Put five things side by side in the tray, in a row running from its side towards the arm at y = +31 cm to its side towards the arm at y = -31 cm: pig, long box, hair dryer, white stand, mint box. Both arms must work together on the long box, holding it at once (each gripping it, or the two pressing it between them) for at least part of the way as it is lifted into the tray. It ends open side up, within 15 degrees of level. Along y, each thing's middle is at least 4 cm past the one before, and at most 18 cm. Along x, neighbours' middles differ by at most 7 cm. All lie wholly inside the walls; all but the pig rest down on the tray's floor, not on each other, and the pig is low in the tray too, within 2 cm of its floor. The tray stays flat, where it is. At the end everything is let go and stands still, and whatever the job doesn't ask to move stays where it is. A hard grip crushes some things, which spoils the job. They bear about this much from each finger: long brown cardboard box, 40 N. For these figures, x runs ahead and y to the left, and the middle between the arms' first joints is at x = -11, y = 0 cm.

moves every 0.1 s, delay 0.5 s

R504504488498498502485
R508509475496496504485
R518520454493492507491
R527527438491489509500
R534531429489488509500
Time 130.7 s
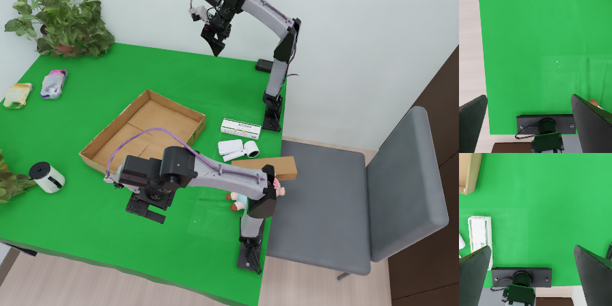C557 R486698506454588509519500598084 L449698333455588511522500597087

R534532428488489509500
R532533432488491508500
R531533435489493507500
R530532440489495507500
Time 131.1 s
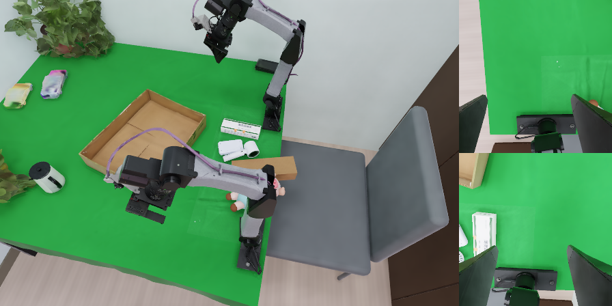C557 R492707492450586500509505600072 L449698333455588511522500597087

R528531444489497506500
R526530449490500505500
R524529451490502505500
R521531453491503506500
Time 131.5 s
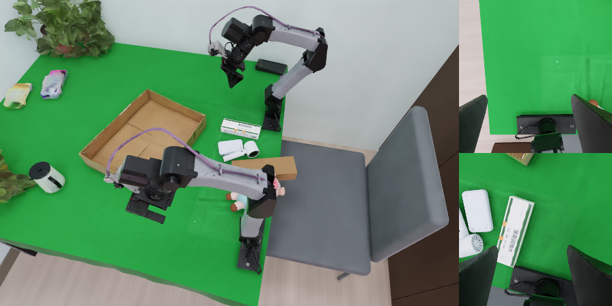C557 R503719467443580480487515598072 L449698333455588511522500597087

R519534454492504506500
R516536458495505505500
R514538461497505505500
R506532474501506503500
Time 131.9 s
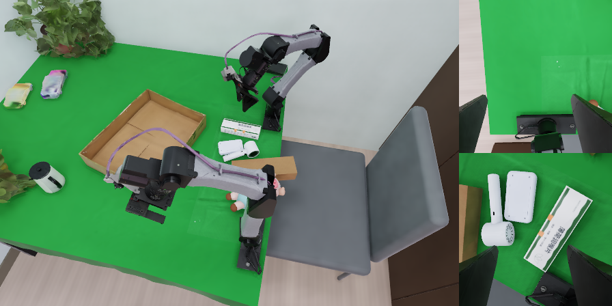C557 R513729448443574464471522593072 L449698333455588511522500597087

R500524487503507502500
R495510495502507502500
R495500498499505502500
R495497500498504502500
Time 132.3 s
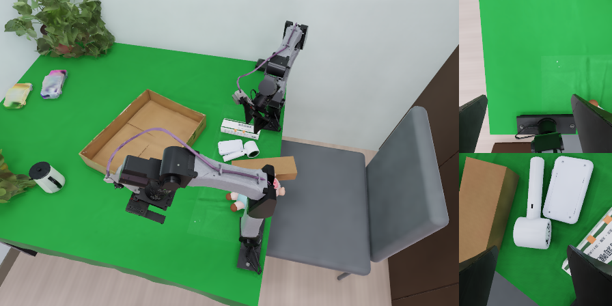C557 R522742430443569455462527589072 L449698333455588511522500597087

R496496499498503502500
R496496500498503502500
R496496500498503503500
R497496500499502502500
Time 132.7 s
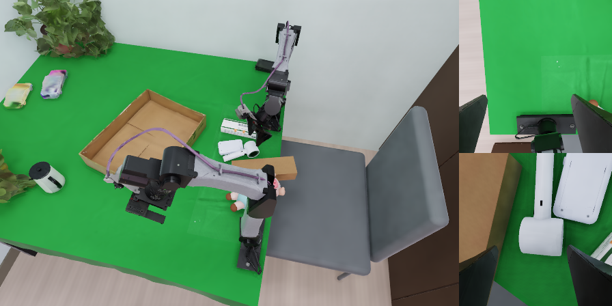C557 R523750427442572461465522591072 L449698333455588511522500597087

R498497500
R499498500
hold
hold
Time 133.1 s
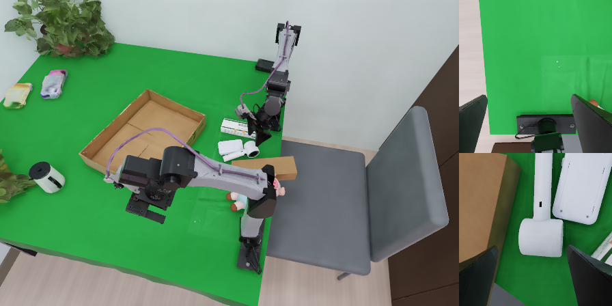C557 R522749427441571462467522592072 L449698333455588511522500597087

hold
hold
hold
R501504498502499500500
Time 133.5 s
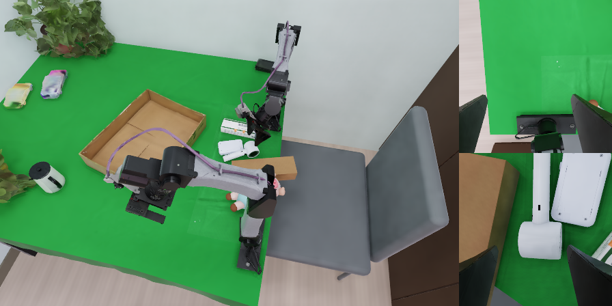C557 R522749427440570462467522592072 L449698333455588511522500597087

R501508497504499499500
R500518497508499498500
R500526496511499497500
R500530497513499497500
R500531499513499497500
R500530499512499497500
R500529499511499497500
R501524501509499498500
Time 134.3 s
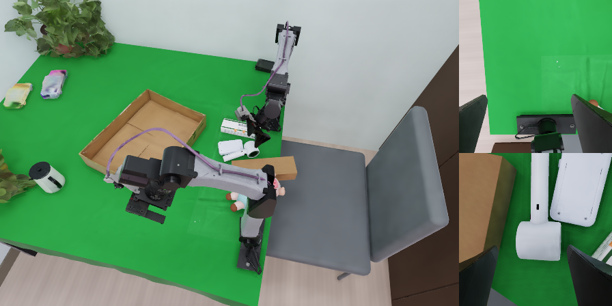C557 R522755426441574468468515593072 L449698333455588511522500597087

R501518501507499498500
R501511501505499499500
R501507501503499499500
R500504500
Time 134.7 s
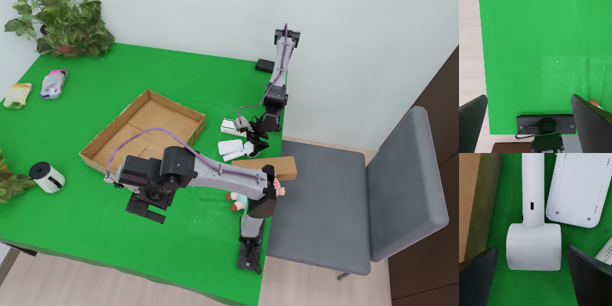C557 R522763426443579477468505595072 L449698333455588511522500597087

R500503500
R501503500
R501504501
R501503501
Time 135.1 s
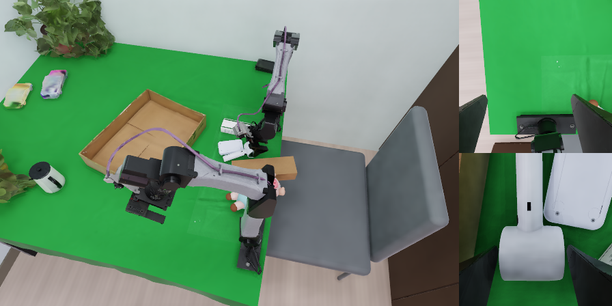C557 R522767426444581481468500595072 L449698333455588511522500597087

R501502501
R501502501
R501502501
hold
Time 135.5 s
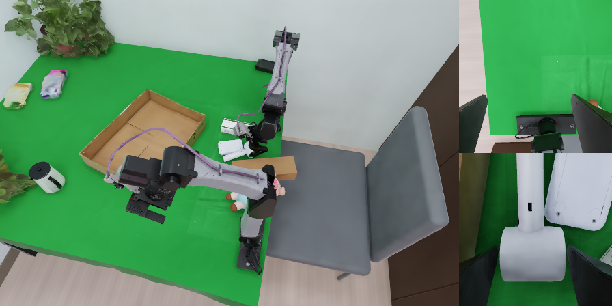C557 R522767426444581481468501595072 L449698333455588511522500597087

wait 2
R500501500501500500469
R500501500501500500469
R500500500500500500482
R500500500500500500487
R500500500500500500487
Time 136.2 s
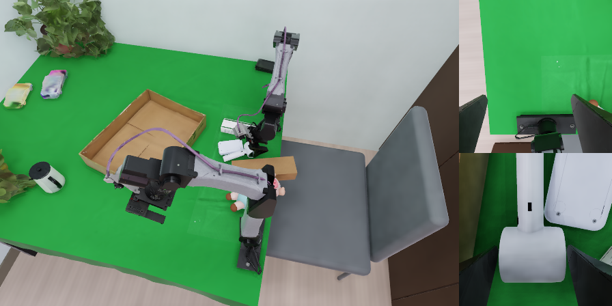C557 R522768426445581481467500595072 L449698333455588511522500597087

R500500500500500500487
hold
hold
hold
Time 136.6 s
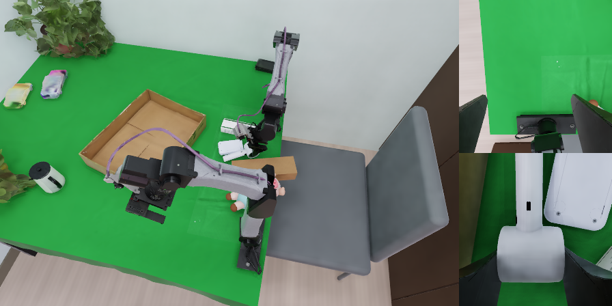C557 R522768426445581481467500594055 L449698333455588511522500597087

hold
R500486499495500501490
R500472499491500502490
R489452501483503503490
R476437500477507505490
R452441500480512506490
R434448497486516506490
R422458496492517505490
R419465498495517504490
R419470501497517504490
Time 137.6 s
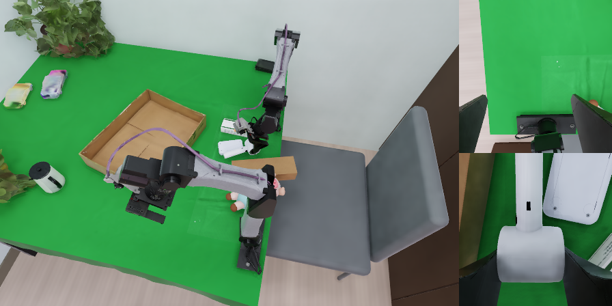C557 R520759428444578473470511595055 L449698333455588511522500597087

R419470502497517504490
R419469503497518504490
R418469505497519504490
R417468508498522505490
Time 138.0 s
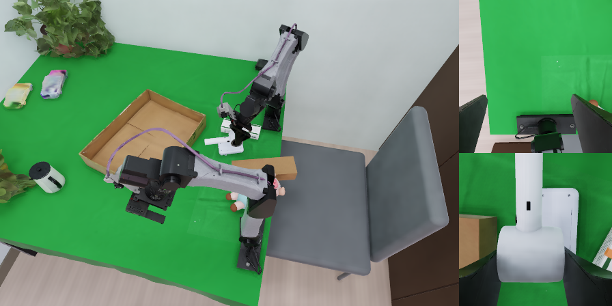C557 R498749430437575480491518598055 L449698333455588511522500597087

R416468512498524506490
R417469513498525506490
R418469514498526507490
R422477512499524506490
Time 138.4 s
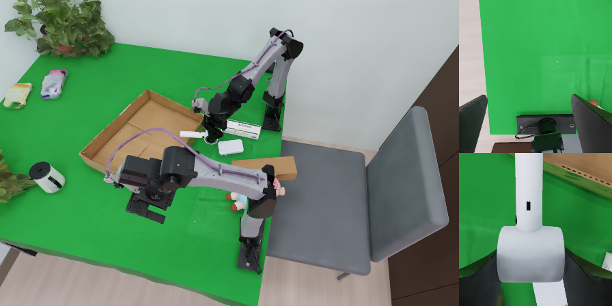C557 R473746432435576495511516598055 L449698333455588511522500597087

R425484512500523505490
R450500508502516503490
R473513504503509501490
R490505502503505502490
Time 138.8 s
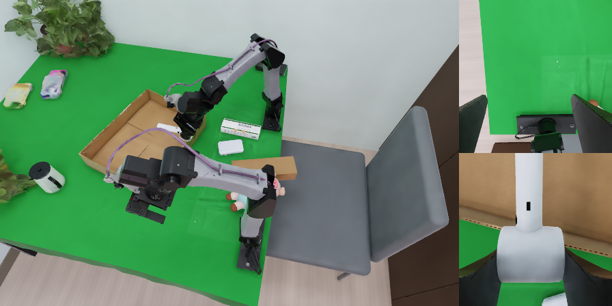C557 R449743435438578511532513594055 L449698333455588511522500597087

R491492502501504504490
R489481503500504507490
R489479503499504507490
R489479503499504507490
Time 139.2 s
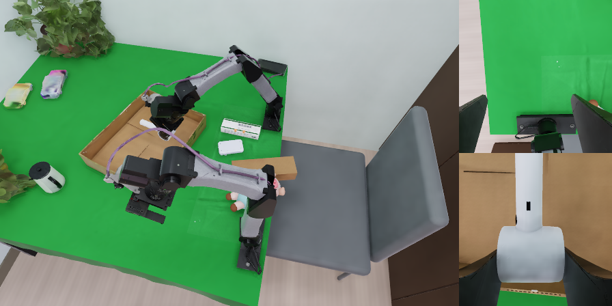C557 R433750436445580523546507588055 L449698333455588511522500597087

R489479502499504507490
R491481501499503506490
R494486502500502504490
R498491502
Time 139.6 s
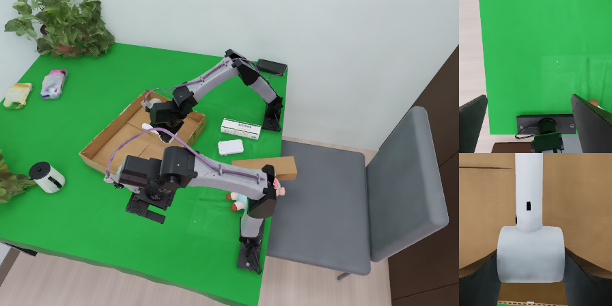C557 R433752436446581524547505588055 L449698333455588511522500597087

R499494501
R500496500
R500496499
R500496499
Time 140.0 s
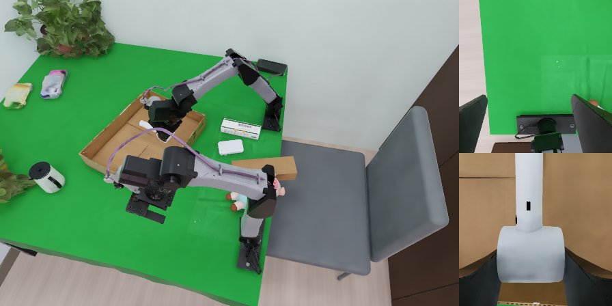C557 R431749436443578525548508587055 L449698333455588511522500597087

R500496499
R500497500
R500497500
R500497500
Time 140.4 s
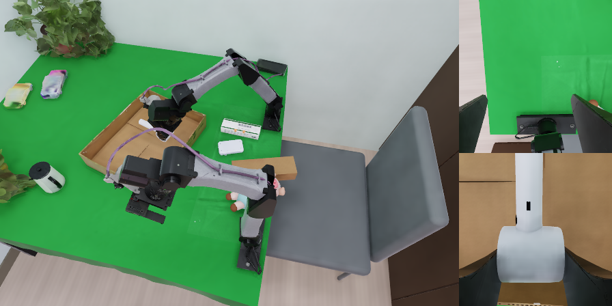C557 R431748437443578525549508587055 L449698333455588511522500597087

R500498500
R500498500
R500498499
R500498499
R500498500
R500498500
R500498500
R500498500
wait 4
R500506499
R500512499501499499490
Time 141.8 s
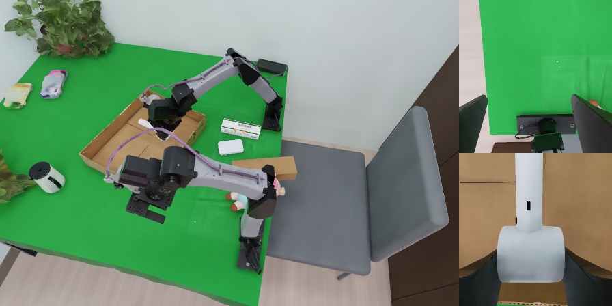C557 R431747437442578525549508587055 L449698333455588511522500597087

R500525499503499497490
R502540501505499494490
R503552502506499491490
R505564504508499489490
R507566505508500488490
R508560506508500489490
R509547506506500491490
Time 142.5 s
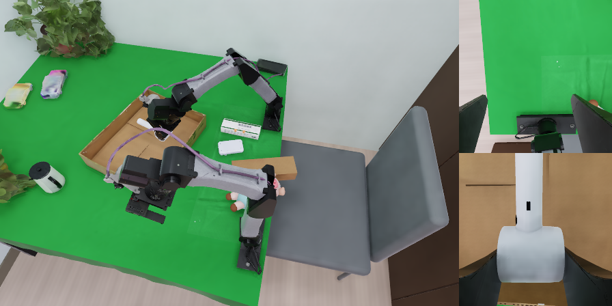C557 R429746436440576524548511587055 L449698333455588511522500597087

R508540506506500492490
R509537506506500492490
R509537506506500492490
R508537506506500492490
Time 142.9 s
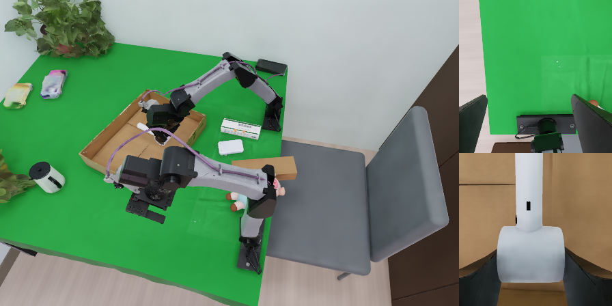C557 R428755435443578526548507587055 L449698333455588511522500597087

R508536506506500492490
R508532505505500493490
R507520504503499495490
R504508502
hold
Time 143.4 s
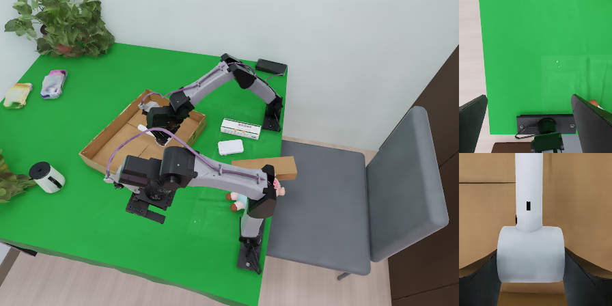C557 R428757436444578526549506587055 L449698333455588511522500597087

hold
hold
R500499500500500501527
R500499500500500501527
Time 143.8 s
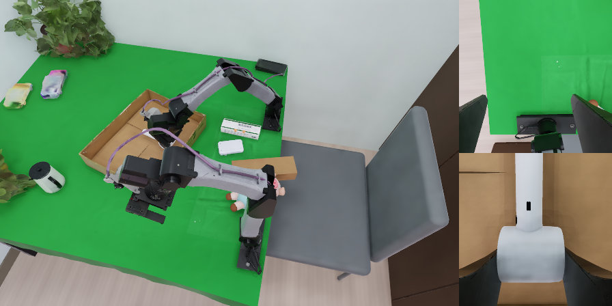C557 R430765437449581529548499587055 L449698333455588511522500597087

R501499499500500500519
R502500499
R502499498
R502500498
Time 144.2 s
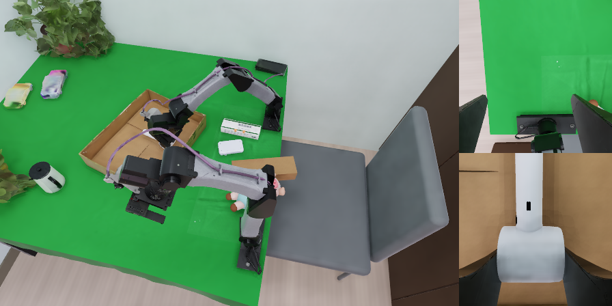C557 R430765437448580530548499588061 L449698333455588511522500597087

R502500498
R501500498
R499478497497500504500
R495456496494500509500
R499437497492500512500
R503425500492500513500
R516427498491496513500
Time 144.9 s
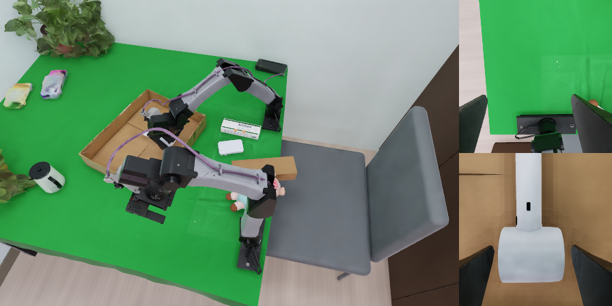C557 R430765437448580530549498587081 L449698333455588511522500597087

R528436495491492513500
R548462491492485509500
R562482490494480506500
R573501491497477503500
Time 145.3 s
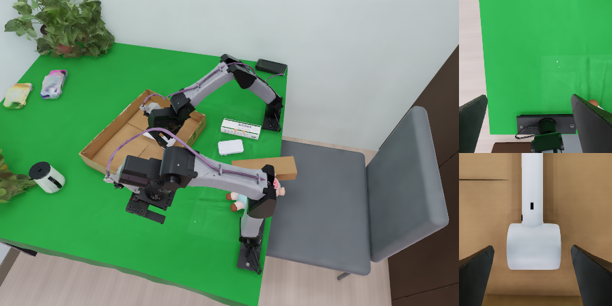C557 R431748437440576526548508587081 L449698333455588511522500597087

R575509492499476501500
R576511493500475501500
R574509493499475502500
R572510493499476502500
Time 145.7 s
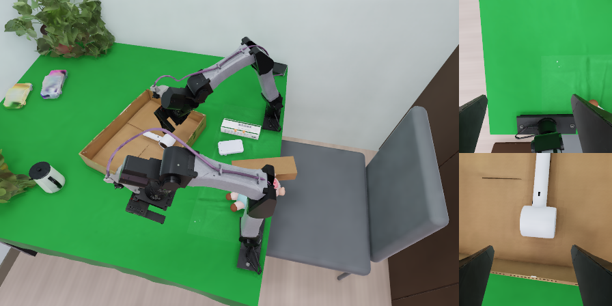C557 R443735436429570513537520591081 L449698333455588511522500597087

R570511492499477502500
R564518492501479500500
R560524492503481499500
R536529495506489497500
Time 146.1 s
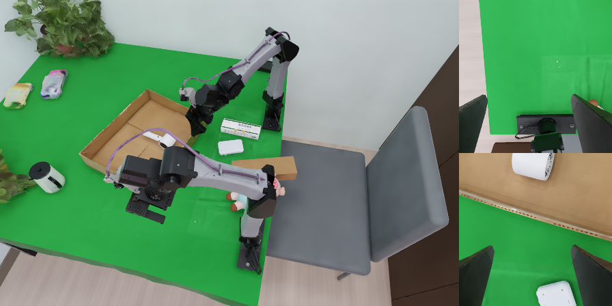C557 R470739435427568495513521597081 L449698333455588511522500597087

R514531500508497496500
R499521503506502498500
R498512502504502499500
R498504500
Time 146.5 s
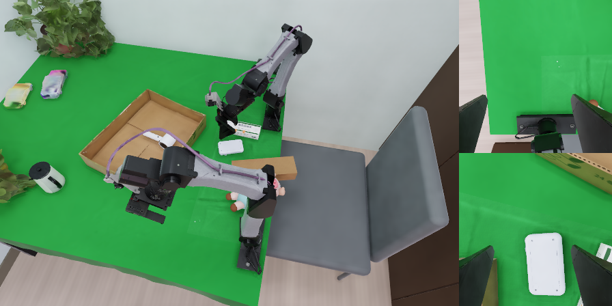C557 R493744432430568478488520597081 L449698333455588511522500597087

R498502499
R498502499
R498502499
R498501499
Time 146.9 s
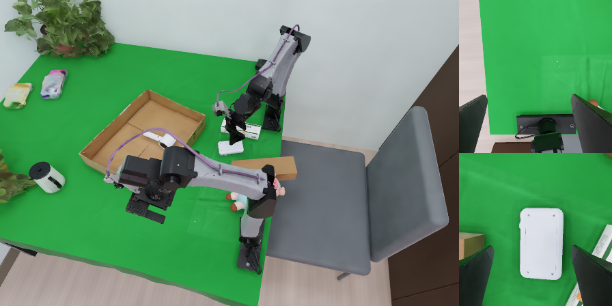C557 R498752433433572480485514598081 L449698333455588511522500597087

hold
hold
hold
hold
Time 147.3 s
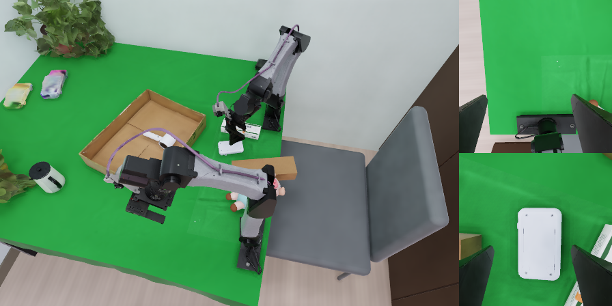C557 R497752433433572481485513598081 L449698333455588511522500597087

R499506499501500499500
R499512499503500497500
R499525500507500495500
R499533500509500493500
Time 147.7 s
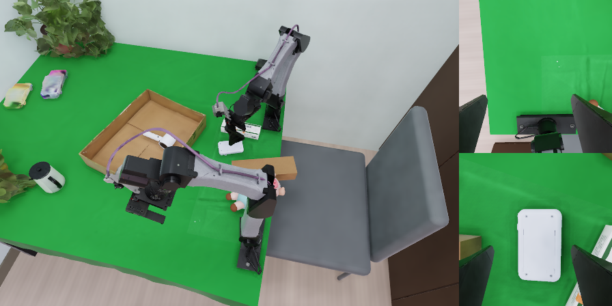C557 R497752433433572481486513598081 L449698333455588511522500597087

R500536501509500493500
R501536502509500493500
R501527502507500495500
R502522503506500495500
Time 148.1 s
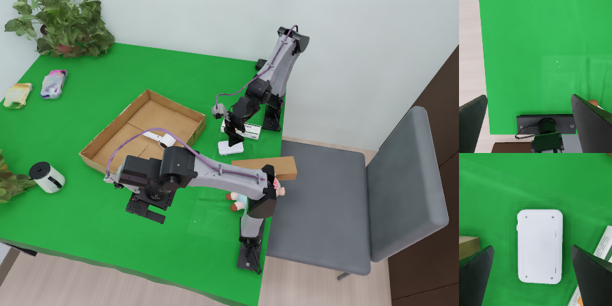C557 R497757432435575484486509599081 L449698333455588511522500597087

R501511502503500498500
R500505501
hold
R501501501
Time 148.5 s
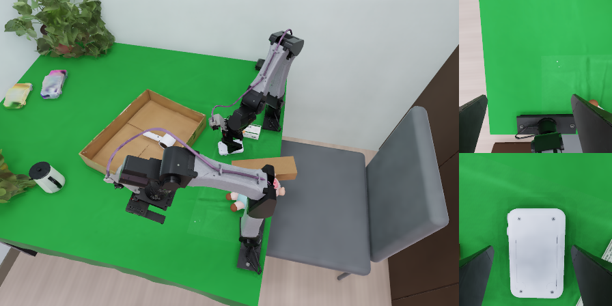C557 R496767432441580491487501599081 L449698333455588511522500597087

R501501502
R501501502
R501501501
R501501501
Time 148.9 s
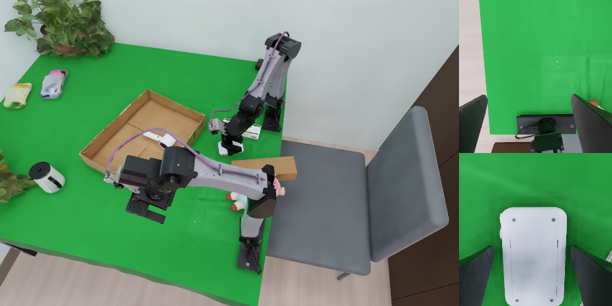C557 R497770432442581493487500599081 L449698333455588511522500597087

R501501501
R501501501
R501501501
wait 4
R501501501500500499469 L505502504500507502500
R500501501500500499469 L511503508500514503500
R500501501500500499482 L523511516500528503500
R501501500500500499486 L533516522500538504500
R501501500500500499486 L537519526500545505500
R500501500500500499486 L537518528501549506500
R499486499496499502490 L537517529501551506500
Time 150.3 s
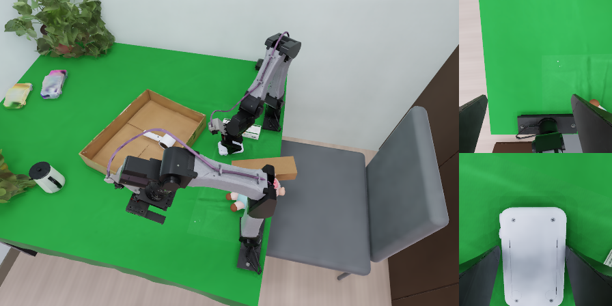C557 R497770432442581493487499599064 L451700333456589512529501596087

R499471497492499505490 L538518529502551505500
R491449500487501509490 L540519529502552505500
R481431502482503514490 L538518528503551506500
R459431508483507514490 L537518528503551507500
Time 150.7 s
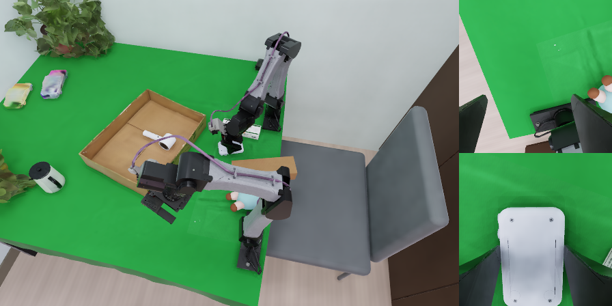C557 R497770432442581493487499599065 L462706338462589526559502581087

R441436510485509512490 L537517528503551507500
R427447513490511510490 L538518527504550507500
R421455514493510509490 L538518526504549506500
R420466517497510506490 L538518526504549506500
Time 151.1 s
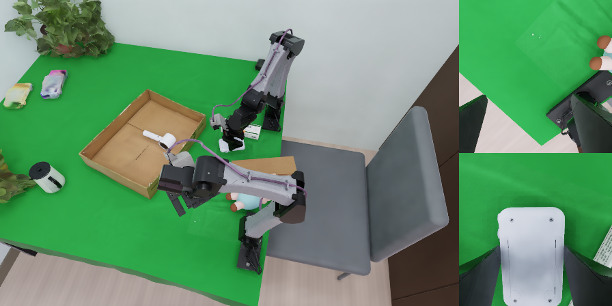C557 R497761434438578488489506599065 L475713344477588541590503543087

R419470520498511505490 L539518525504548505500
R419471521499512504490 L539519525504547504500
R420472523500513503490 L538520524504546504500
R420473526500514504490 L538522523503545504500
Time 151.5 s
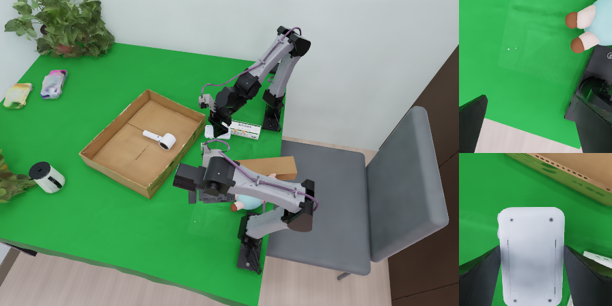C557 R477748441431572491505516599065 L488720351496588548600508494087

R418472528500516505490 L538524522502544503500
R419472530501518506490 L537530519499542502500
R420473531501519506490 L534536517496540502500
R425480530501518506490 L522533511495526500500
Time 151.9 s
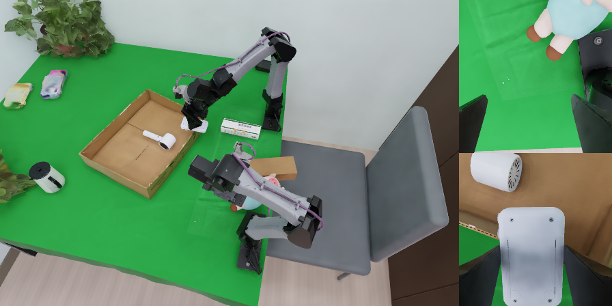C557 R453746450433574504521514597065 L500727358516588545583512445087

R429487529501518505490 L511527507495513498500
R453502518502511502490 L504515503498504498500
R474514507503505500490 L504508501
R489506502 L504504500
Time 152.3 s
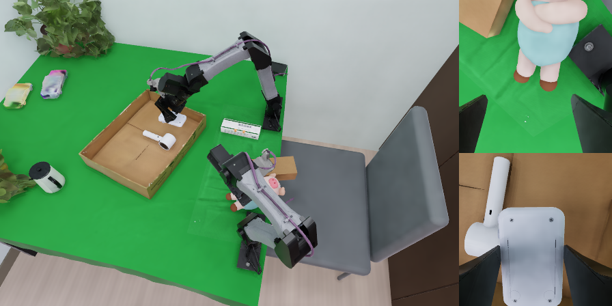C557 R429745458438576516537510592065 L512736366532589533545516412087

R490492501501501504490 L504502501
R488480501500502507490 L503502501
R488477501500502508490 L503502501
R488477501500502508490 L503501501
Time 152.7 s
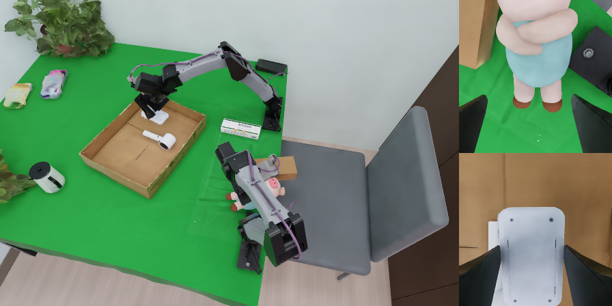C557 R414753464445579526548505588065 L514742367536590525537511408087

R488477501500502508490 L503500501
R489479501500501507490 L502500501
R492483501500501505490 L502500501
R496488501 L502500501
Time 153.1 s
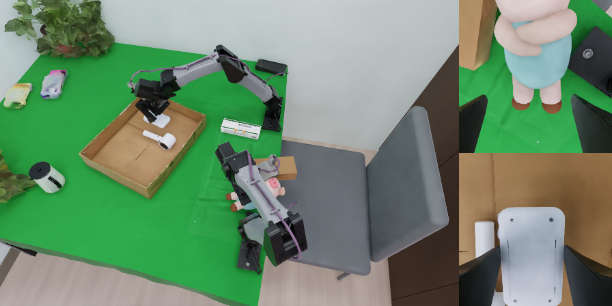C557 R415755464446580526548503588065 L514743367536590525536511407087

R499492500
R500496500
R501497500
R501497500
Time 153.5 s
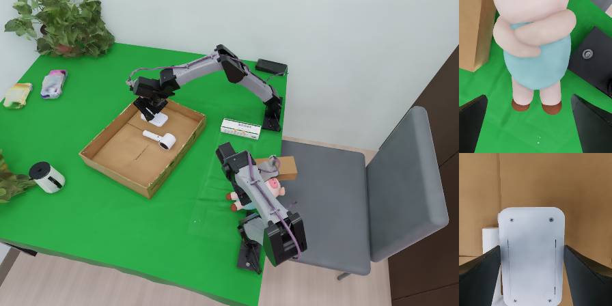C557 R412751465443577527549505587065 L514743367537590525536511407087

R501497500
R501497500
R501497500
R501497500
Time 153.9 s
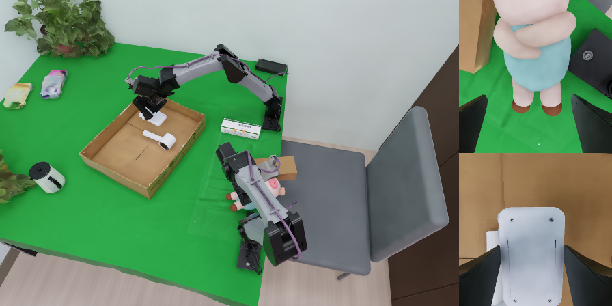C557 R411750465442577527549506587065 L515743368537589525536511407087

R501497500
R501497500
R501498500
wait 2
R501503499
R501503499
R501503500
R501509500500500498490 L500506499499499500500
